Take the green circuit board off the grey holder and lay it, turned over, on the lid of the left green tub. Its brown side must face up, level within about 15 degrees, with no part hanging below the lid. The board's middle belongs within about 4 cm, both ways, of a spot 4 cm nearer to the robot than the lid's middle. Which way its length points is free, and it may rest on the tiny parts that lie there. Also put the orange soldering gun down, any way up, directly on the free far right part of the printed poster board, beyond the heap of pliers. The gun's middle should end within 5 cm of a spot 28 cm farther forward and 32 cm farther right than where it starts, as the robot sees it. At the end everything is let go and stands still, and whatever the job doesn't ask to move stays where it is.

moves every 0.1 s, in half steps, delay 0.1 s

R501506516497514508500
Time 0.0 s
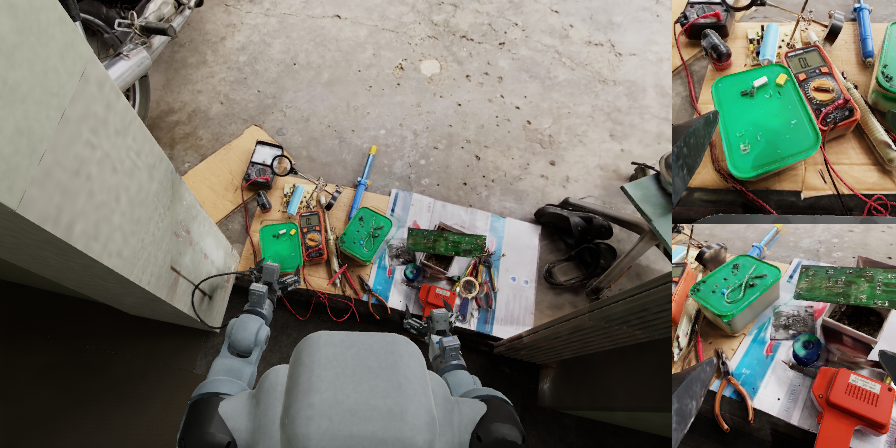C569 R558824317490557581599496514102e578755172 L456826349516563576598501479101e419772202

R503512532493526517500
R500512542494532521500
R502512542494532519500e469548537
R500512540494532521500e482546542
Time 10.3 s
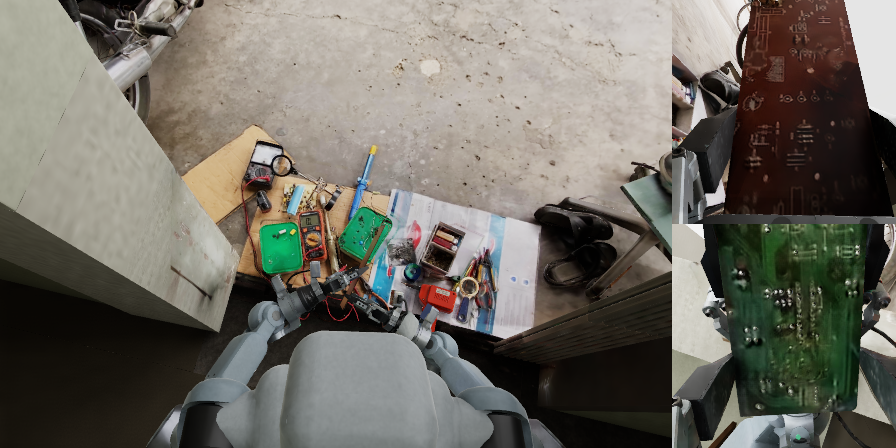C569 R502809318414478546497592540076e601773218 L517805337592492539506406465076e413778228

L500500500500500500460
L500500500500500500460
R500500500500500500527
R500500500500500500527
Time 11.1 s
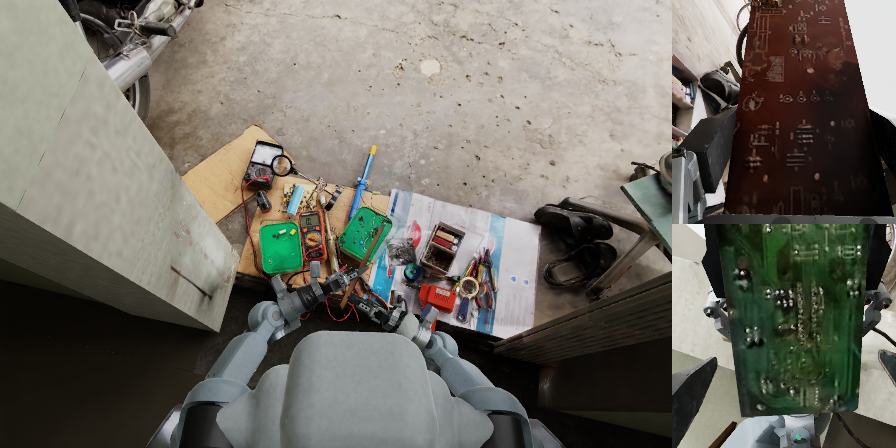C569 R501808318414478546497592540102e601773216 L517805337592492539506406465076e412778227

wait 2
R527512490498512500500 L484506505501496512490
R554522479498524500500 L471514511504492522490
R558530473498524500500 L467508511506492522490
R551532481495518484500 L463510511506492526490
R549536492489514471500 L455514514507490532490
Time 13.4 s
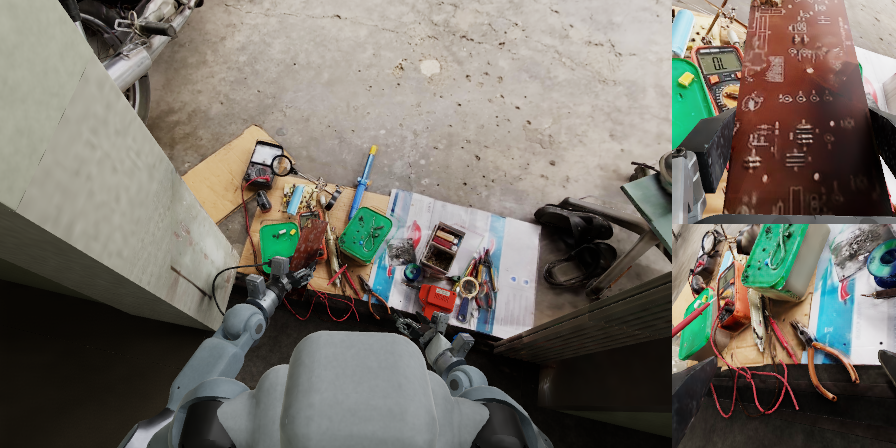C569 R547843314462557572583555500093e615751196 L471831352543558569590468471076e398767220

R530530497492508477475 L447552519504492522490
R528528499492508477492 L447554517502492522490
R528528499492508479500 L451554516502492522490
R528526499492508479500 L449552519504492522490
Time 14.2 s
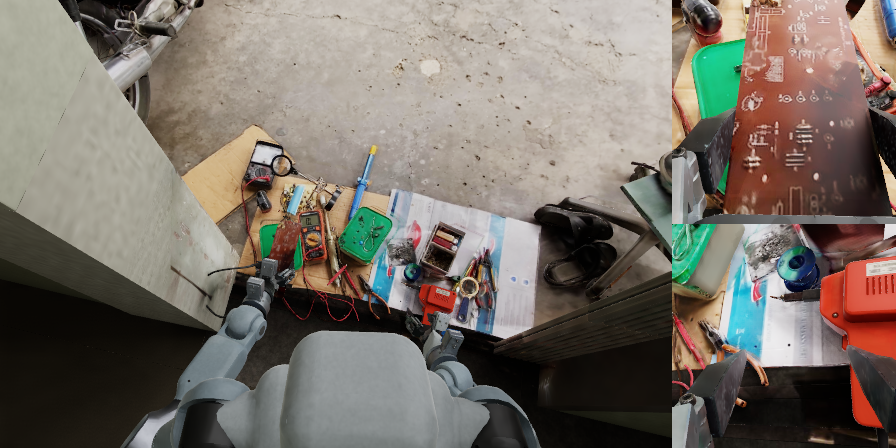C569 R560855314493573568596524485068e608758195 L449852359516563576598499481076e401771224

R522522498493506485500 L490514503
R530528497492508479500
R526528498492506479500
R516520497495504488500
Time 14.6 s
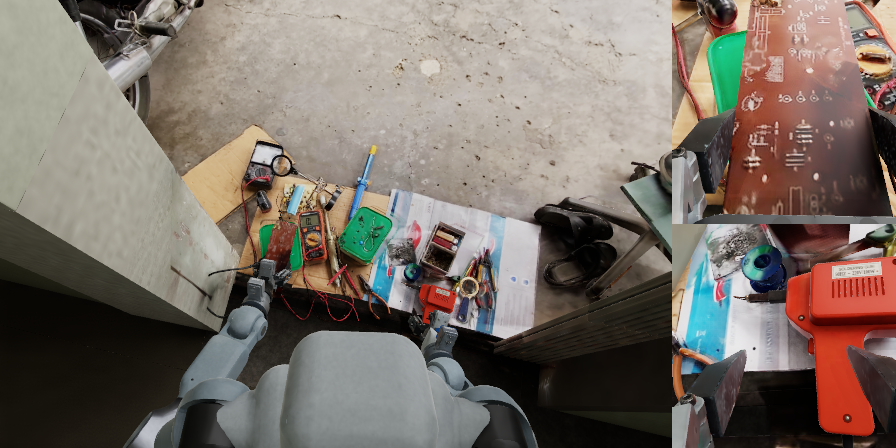C569 R565859314505576564597511479068e605761197 L449853360515563576598500481076e402772225

R514516499497504490500
R518516498495504488500
R516516497495504490500
R514512499497502490500
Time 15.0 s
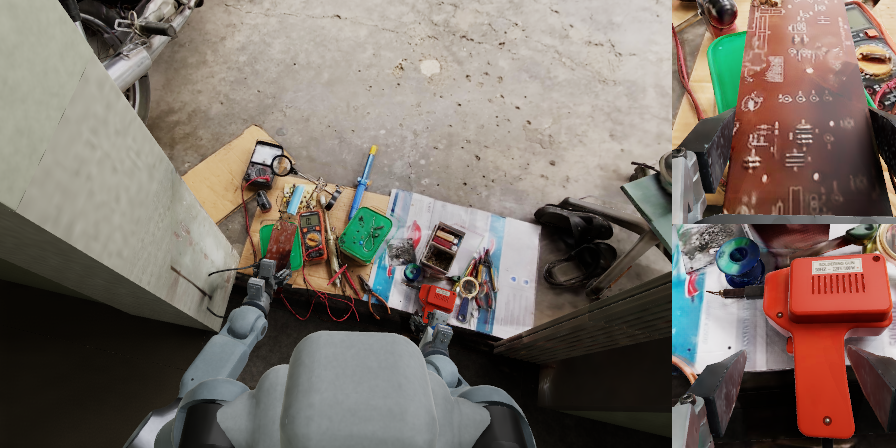C569 R568861314512577563597503477068e602764198 L449853360515563576598500481076e402772225

R514514497495502490500
R512514497495502492500
R512512499497504492500
R510512497497502492500
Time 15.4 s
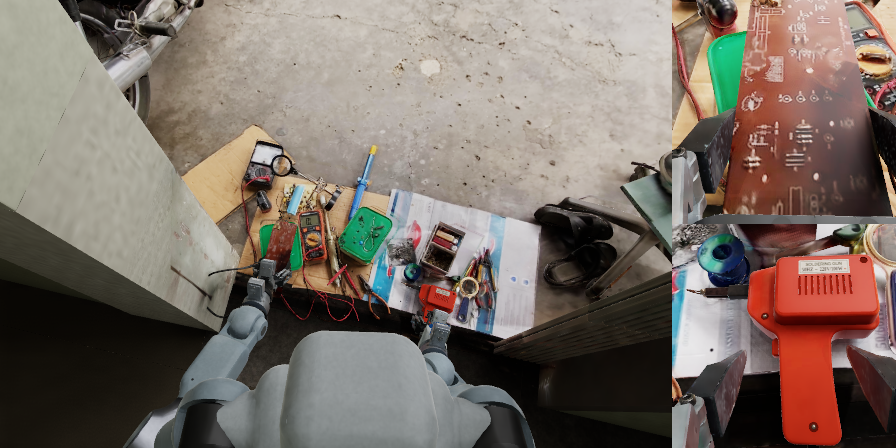C569 R570863314517577561597498475068e601766199 L449853360515563576598500481076e402772225

R504508498
R504504498
R502502498
R502502496
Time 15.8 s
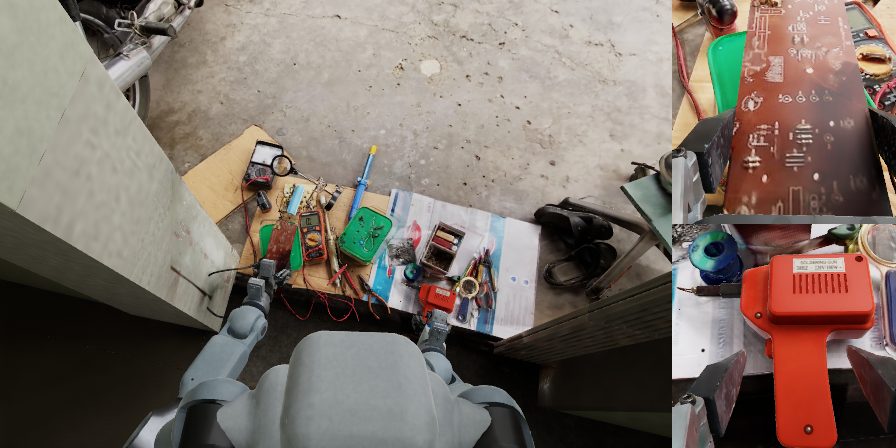C569 R571865314519577560597496475068e599768200 L449853360514563576598500481076e403772226

R502502498
hold
R502530502 L500520500
R503558508500498500500 L500542500
R505564506 L500548498
R507552505498498500500 L498542498
R502534504 L498526500
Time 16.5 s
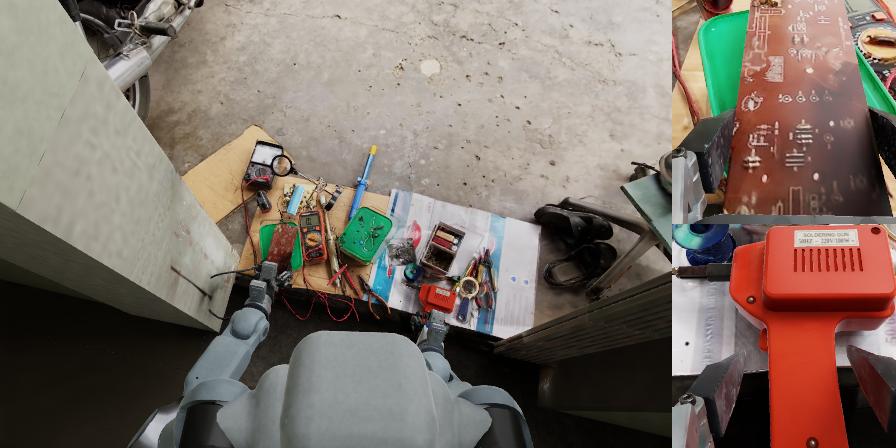C569 R571875315517578560597496477068e598770203 L449861360514563576598500481076e405774227

R504522504 L500518498
R500512500500498500460 L500506500500500500526
R500504500500498500460 L502502500500500500526
R500500500500500500460 L502500500500500500523
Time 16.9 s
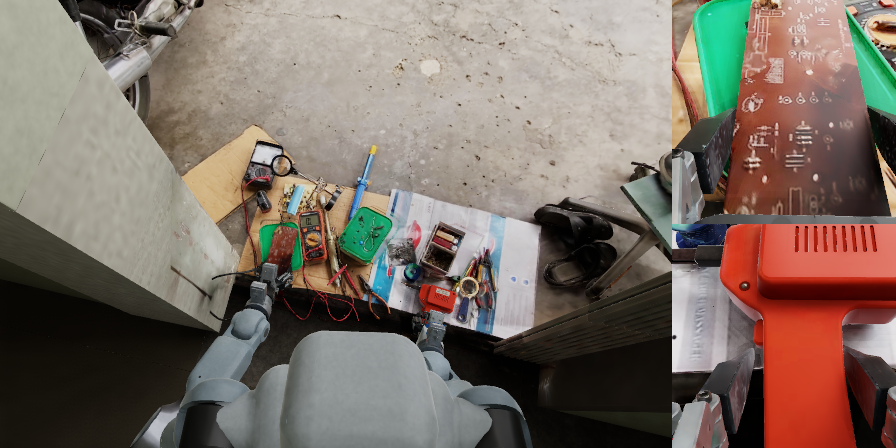C569 R571877316517578560597496477041e597771204 L449862360514563576598500481094e406774227

R500500500500500500460 L500500500500500500508
R500500500502500500460
R500500502502500500460
R498500502
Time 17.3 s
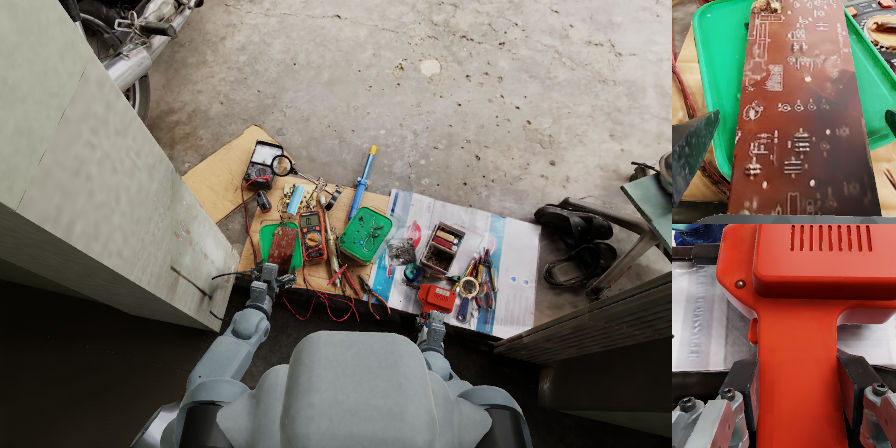C569 R571877316518578561597496477041e597770203 L449862360514563576598500481100e406774227

R504472502506502499490 L502474496502498500500
R508444503512504497490 L503448492504496500500
R517406511520506494490 L509412485508496497500
R520382520526506494490 L513390483508494497500
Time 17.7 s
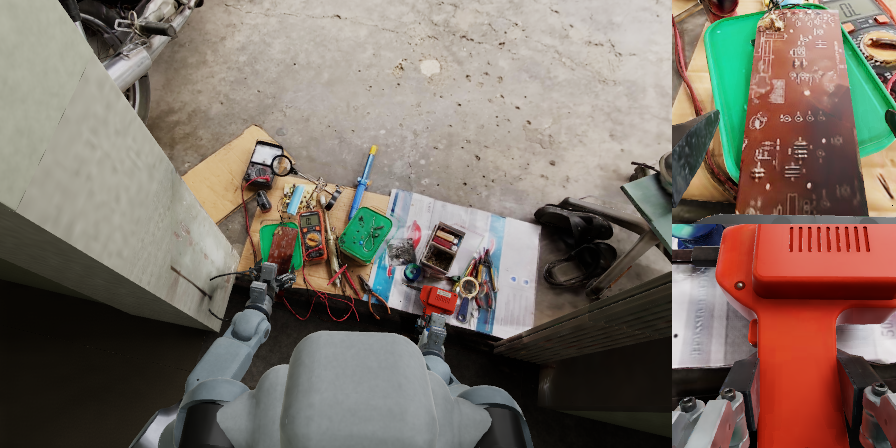C569 R573870314521574564597495475041e599768200 L449853358512561578599501484100e404772224

R520378520526506494490 L513392483508494497500
R518386516524506496490e504470459 L515404487508494497500
R509428513516504499490e497484472 L507450489
R505466512508502499490 L508482495
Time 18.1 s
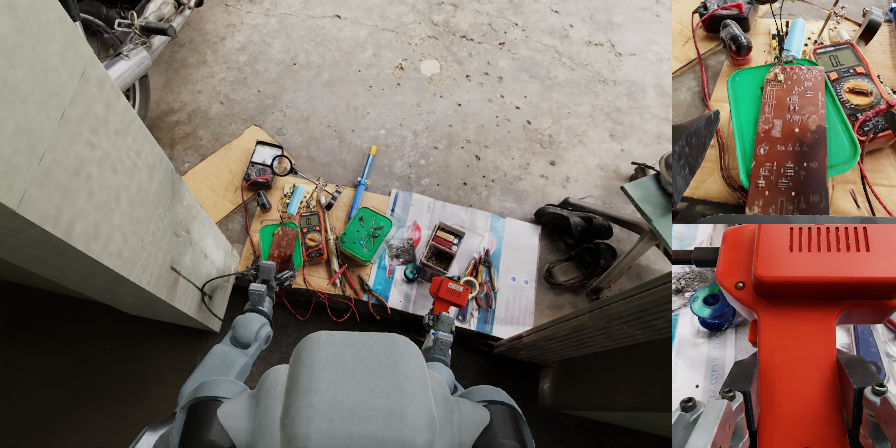C569 R576851316525565572596495471041e601763194 L450836356509558581599501488100e402769218

R503488508
R503488510
R501486510
R501486510
R501486510
R501486510
R501486510
R503490508
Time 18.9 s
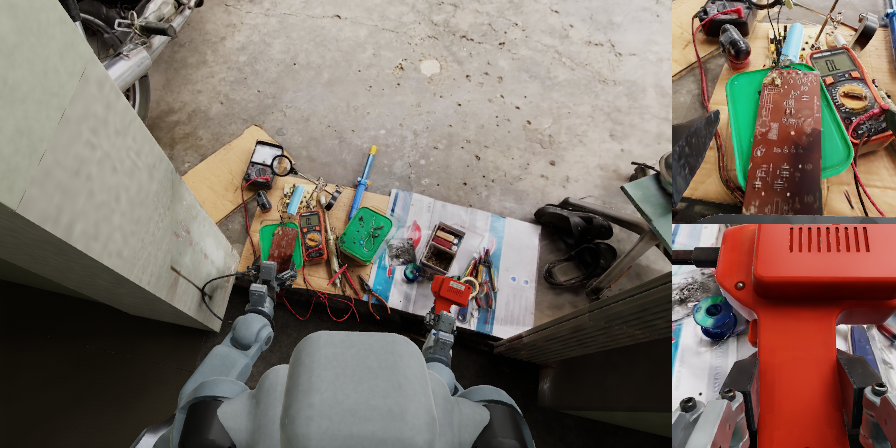C569 R576850316525564572596495471041e601762193 L450836356509558581599501488100e402769217

R503494506
R502496504
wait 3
R516486525502512500490
R532476547502524500490
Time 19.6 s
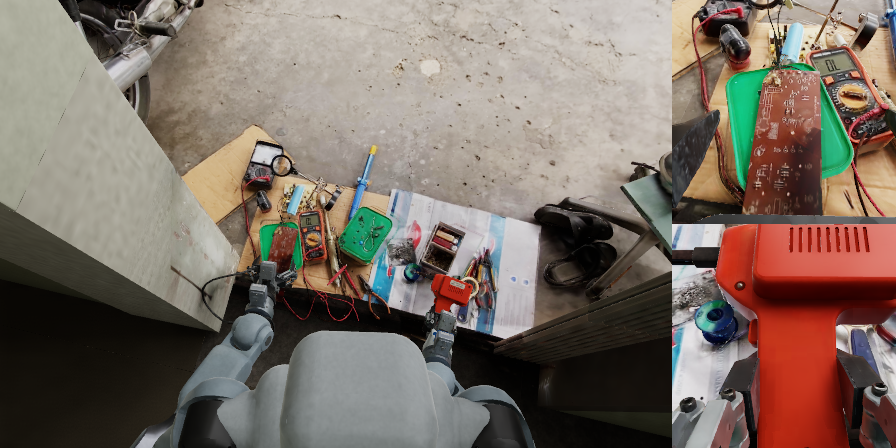C569 R577849317528564572595494468041e599764195 L450836356509558581599501488100e402769217

R535470557502526500490
R533470557502526500490
R535472557502526502490
R533474555502524502490
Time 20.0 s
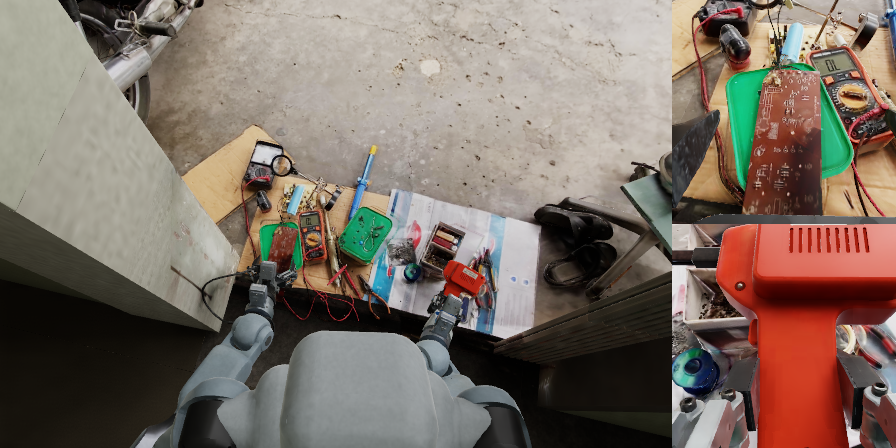C569 R585843328541563566587495451041e591772200 L450836356509558581599501488100e402769217

R539476555502526500490
R539480555500528500490
R535482551500524500490
R541486551500522500490
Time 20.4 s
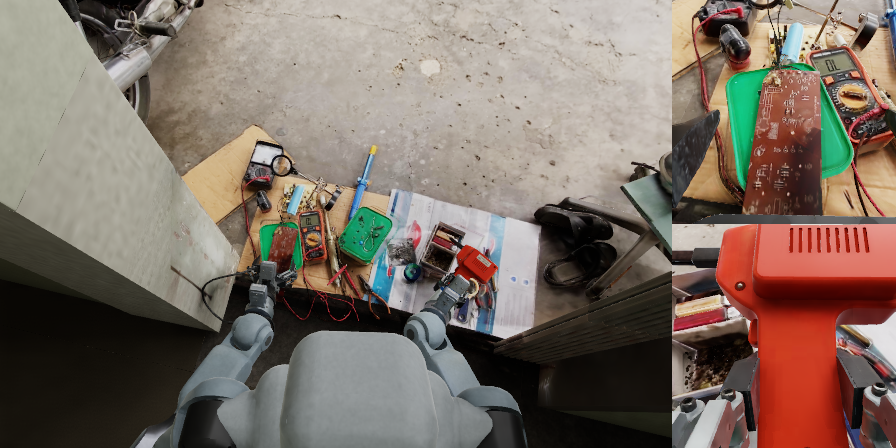C569 R593838339554562557575496434041e583780212 L450836356509558581599501488100e402769217

R547494552500524500490
R547494548500520498490
R546502546498512500490
R552510543498506500490
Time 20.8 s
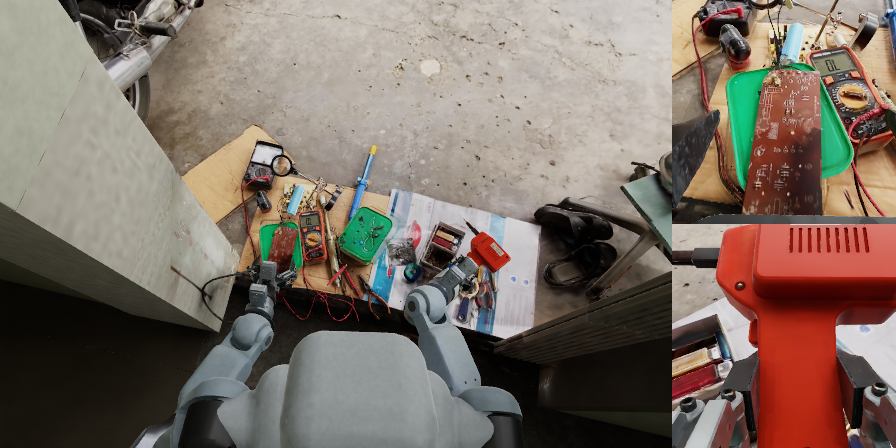C569 R602838349560562550566496425041e580784223 L450836356509558581599501488100e402769217

R560512547e531498549
R541508528e531496533
R541510526498502500490
R543520532
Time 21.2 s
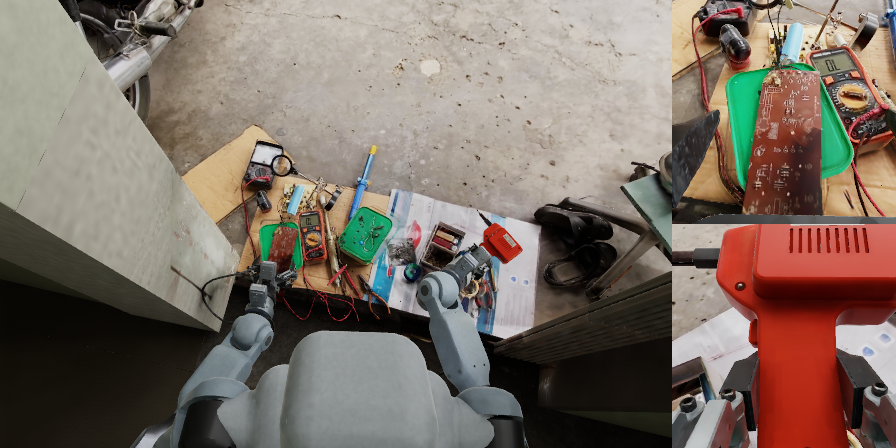C569 R610839354561562549565496424041e583784230 L450836356509558581599501488100e402769217

R564520540498504500490
R546512524
R542516524
R547522532498502502490
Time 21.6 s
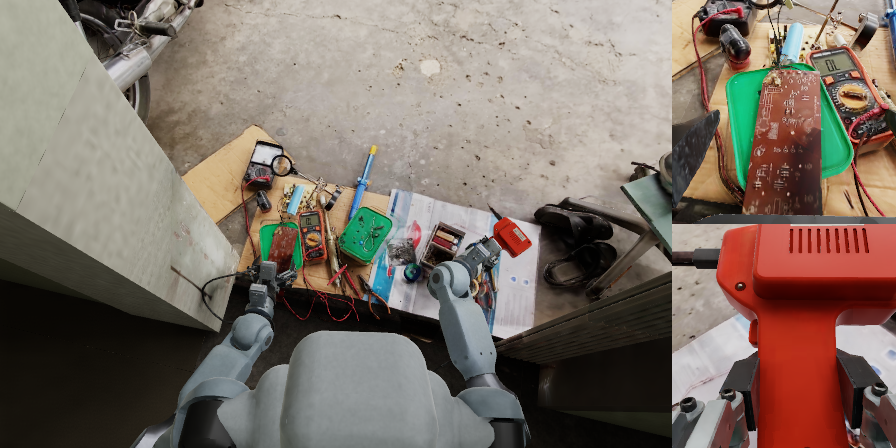C569 R620843361561563548564496423041e586783237 L450836356509558581599501488100e402769217

R566522536
R546512524
R542514524496504500490
R549522532
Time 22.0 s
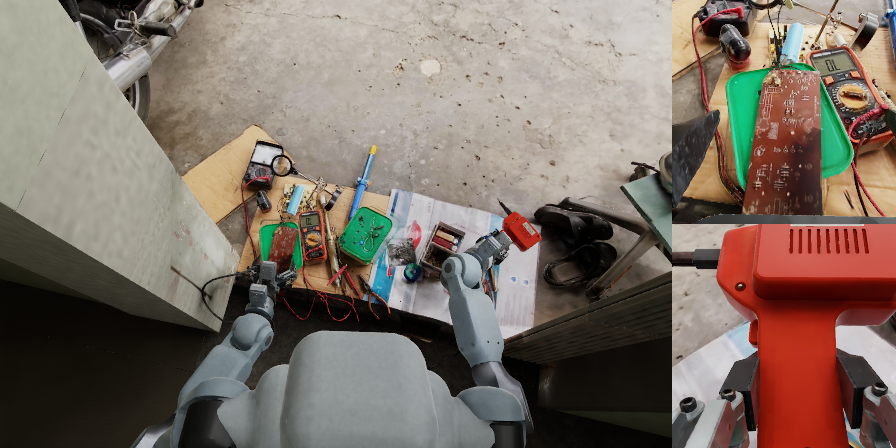C569 R630846367562564546562496422041e588782244 L450836356509558581599501488100e402769217

R562520541
R544514522498504500490
R542522522
R543532532
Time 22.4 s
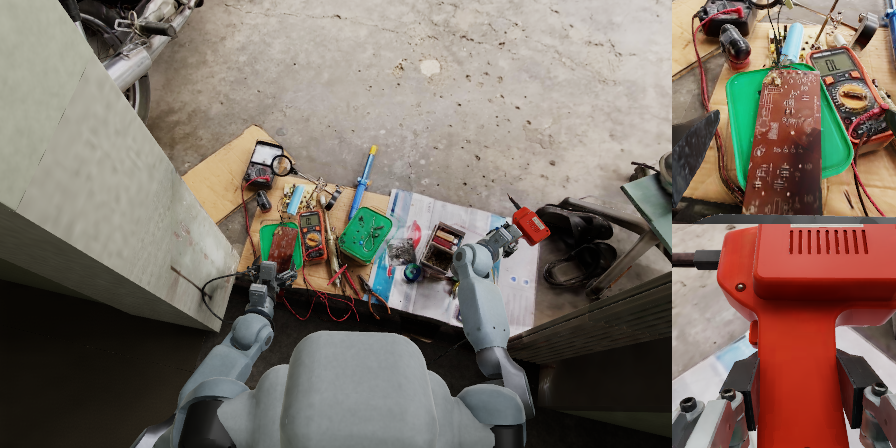C569 R638849372563564545561496421041e589781251 L450836356509558581599501488100e402769217

R554538537498504502490
R538524521
R522536518496494502490
R510558525495484507490
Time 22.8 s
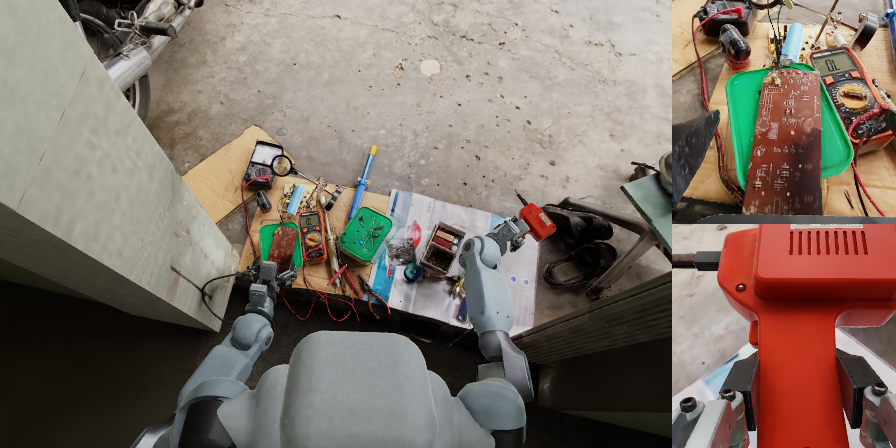C569 R645856378561565545562496421041e589779259 L450836356509558581599501488100e402769217

R518570524493482507490
R517544511494492503490
R512538499492498503490
R504544500493500507490
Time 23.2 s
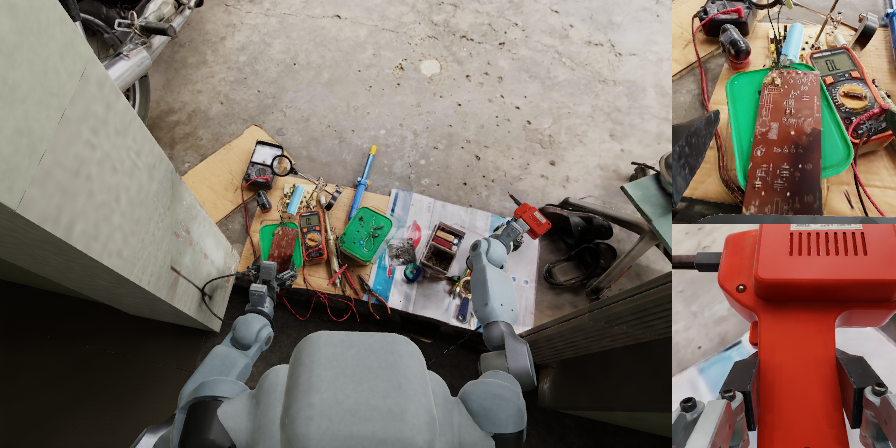C569 R647867381555569547568496427041e590776266 L450836356509558581599501488100e402769217

R498544502495500507490
R500538498495500507490
R502528498
R502520500496502502490
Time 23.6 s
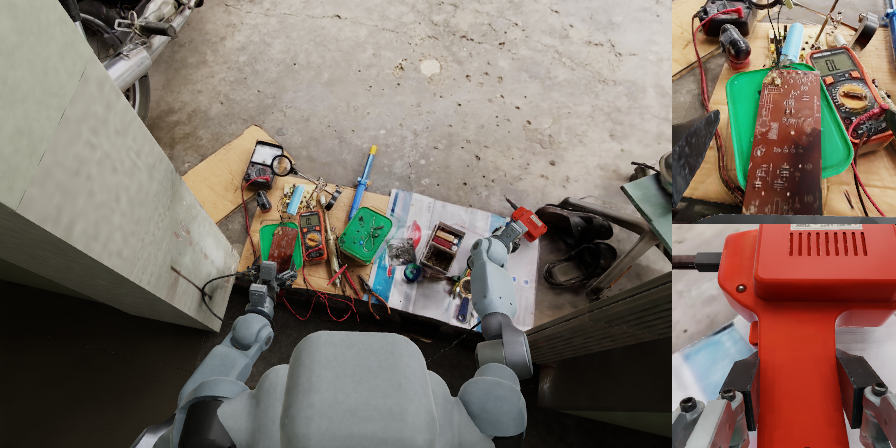C569 R647873381552573545568496427041e589775271 L450836356509558581599501488100e402769217

R500514500
R498508502498500502490
R502504502
R502504502
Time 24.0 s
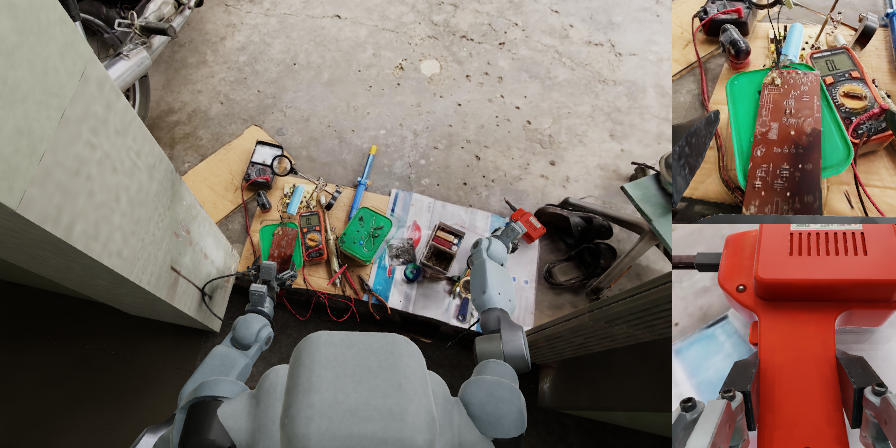C569 R647876381552574543568496427041e588774273 L450836356509558581599501488100e402769217

R500504500500500500522
R498502502500500500522
R498502500500500502520
R495512492496498502507
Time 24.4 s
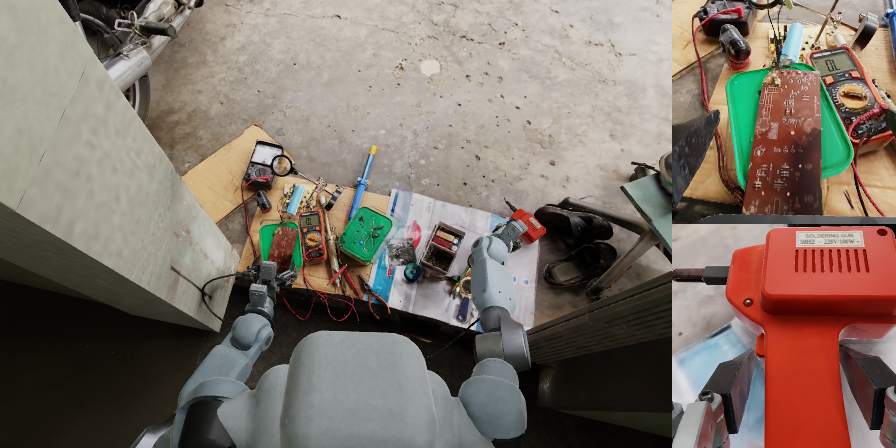C569 R648874383552572545568497426061e588773274 L450836356509558581599501488100e402769217

R495516486
R495516486
R495514486
R497516486
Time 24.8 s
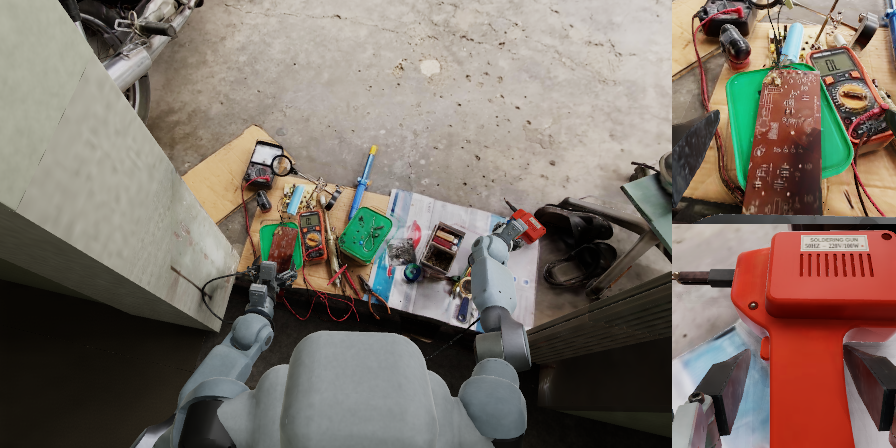C569 R648874383552573545568497427062e588774273 L450836356509558581599501488100e402769217

R494494482498502500500
R490470481500502498500
R482438484506502495500
R478418482507504493500
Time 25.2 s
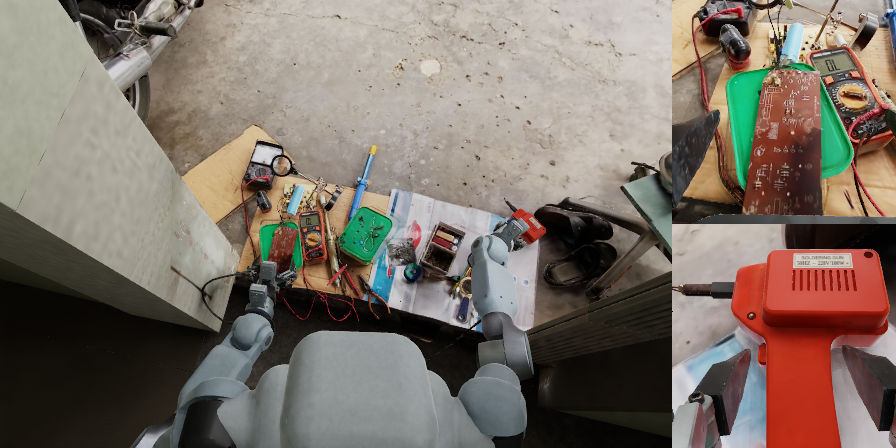C569 R648865382556570545566495425062e590776267 L450836356509558581599501488100e402769217

R478424484505502493500
R479438488504500496500
R487474489
R489502491
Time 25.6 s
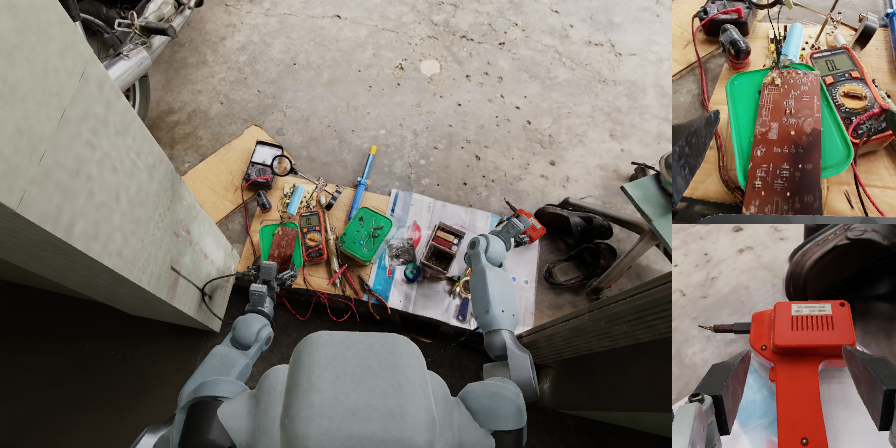C569 R645850381560564548565496424062e592778258 L450836356509558581599501488100e402769217

R493518489
R495520488
R495518488
R495518488
R495518488
R495518488
R495518488
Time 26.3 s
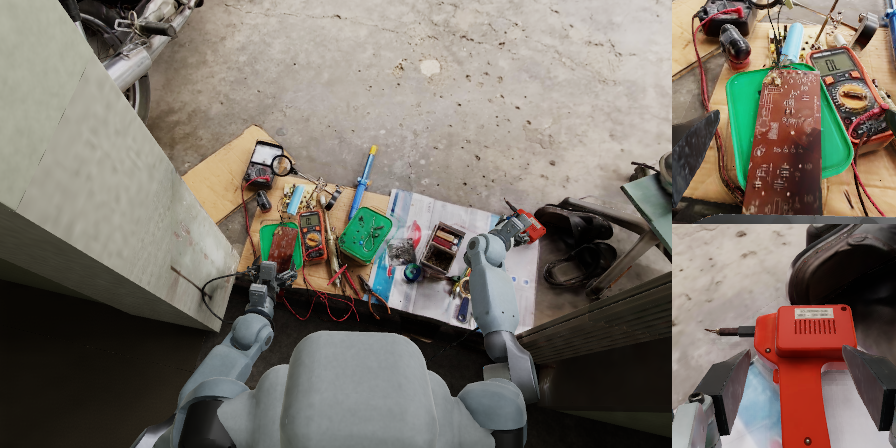C569 R645851380559565548565496424062e592778257 L450836356509558581599501488100e402769217

R497514490
R497510494
R498506498
R498504498
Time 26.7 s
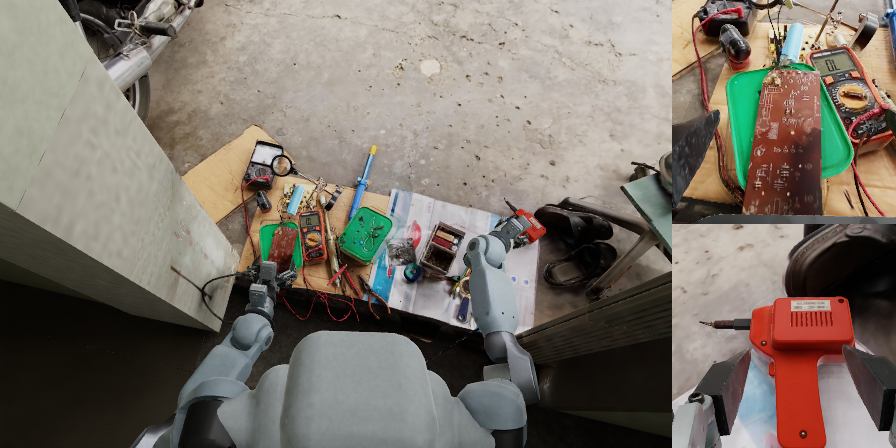C569 R645852379559566547565495424062e592778257 L450836356509558581599501488100e402769217

hold
hold
hold
hold
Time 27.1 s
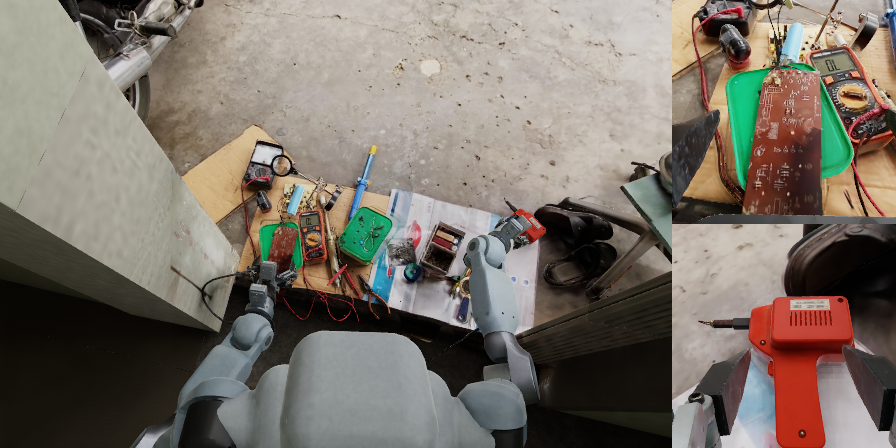C569 R645852379559566547565495424062e592778257 L450836356509558581599501488100e402769217

hold
hold
hold
hold
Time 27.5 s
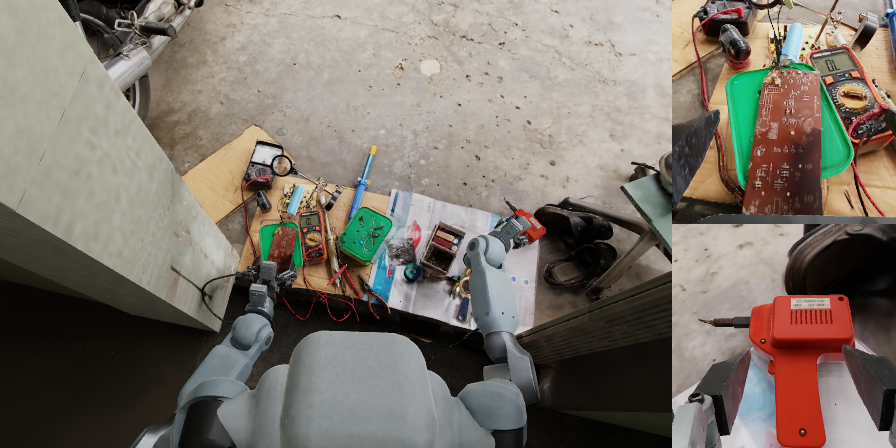C569 R645852379559566547565495424062e592778257 L450836356509558581599501488100e402769217

hold
hold
hold
hold
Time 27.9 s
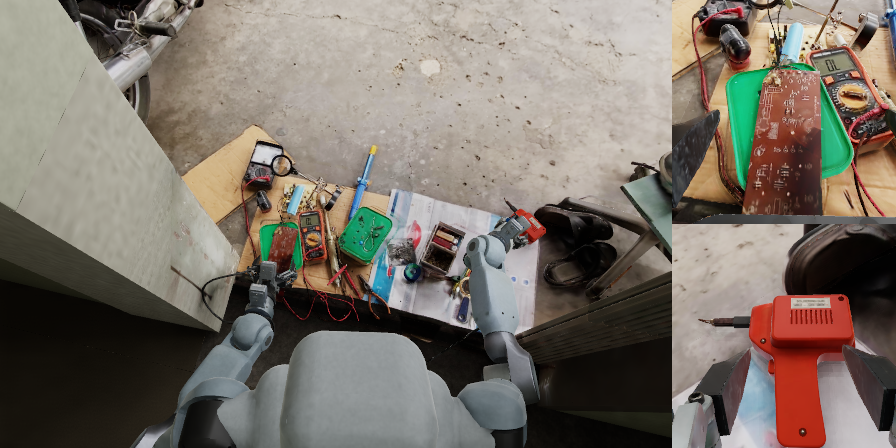C569 R645852379559566547565495424062e592778257 L450836356509558581599501488100e402769217

done
